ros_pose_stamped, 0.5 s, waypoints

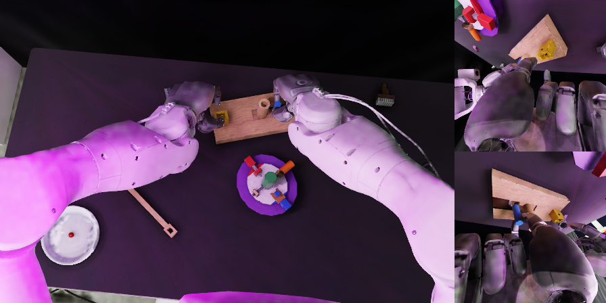R 597 -28 72, 3 18 -98, -99 12 -1, 12, tips -42 -85 195, -41 -105 196, -24 -78 97, -4 -79 90, 16 -86 80. L 557 107 100, 10 -33 -94, 96 30 0, 32, tips -45 80 195, -43 120 195, -24 82 99, -5 83 92, 16 87 82. Camera 238 50 953, 26 3 -97, 11 -99 0
right_pose: {position: {x: 0.5973, y: -0.0276, z: 0.0723}, orientation: {x: -0.661, y: 0.745, z: 0.057, w: 0.069}}
right_gripper: {position: 0.0120}
right_thumb: {thumb_x: -0.0424, thumb_y: -0.0850, thumb_z: 0.1951}
right_index: {index_x: -0.0406, index_y: -0.1051, index_z: 0.1958}
right_middle: {middle_x: -0.0245, middle_y: -0.0781, middle_z: 0.0967}
right_ring: {ring_x: -0.0035, ring_y: -0.0793, ring_z: 0.0903}
right_little: {little_x: 0.0157, little_y: -0.0860, little_z: 0.0800}
left_pose: {position: {x: 0.5568, y: 0.1067, z: 0.0997}, orientation: {x: 0.585, y: 0.792, z: -0.103, w: 0.142}}
left_gripper: {position: 0.0316}
left_thumb: {thumb_x: -0.0449, thumb_y: 0.0797, thumb_z: 0.1949}
left_index: {index_x: -0.0434, index_y: 0.1196, index_z: 0.1950}
left_middle: {middle_x: -0.0243, middle_y: 0.0816, middle_z: 0.0990}
left_ring: {ring_x: -0.0046, ring_y: 0.0828, ring_z: 0.0923}
left_little: {little_x: 0.0157, little_y: 0.0872, little_z: 0.0818}

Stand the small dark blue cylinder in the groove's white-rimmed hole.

right_pose: {position: {x: 0.5993, y: -0.0284, z: 0.0673}, orientation: {x: -0.662, y: 0.744, z: 0.057, w: 0.070}}
right_gripper: {position: 0.0000}
right_thumb: {thumb_x: -0.0425, thumb_y: -0.0848, thumb_z: 0.1952}
left_pose: {position: {x: 0.5569, y: 0.1066, z: 0.1000}, orientation: {x: 0.585, y: 0.792, z: -0.103, w: 0.142}}
left_gripper: {position: 0.0340}
left_thumb: {thumb_x: -0.0446, thumb_y: 0.0805, thumb_z: 0.1946}
left_index: {index_x: -0.0432, index_y: 0.1188, index_z: 0.1947}
left_middle: {middle_x: -0.0244, middle_y: 0.0817, middle_z: 0.0989}
left_ring: {ring_x: -0.0047, ring_y: 0.0828, ring_z: 0.0923}
